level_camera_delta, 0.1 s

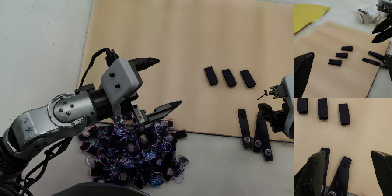R 263 600 199, -11 77 63, 98 0 18, 49. L 30 489 201, 89 20 40, 41 -2 -91, 81. Camera 695, 0 94 33, 100 0 0

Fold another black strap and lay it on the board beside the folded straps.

done
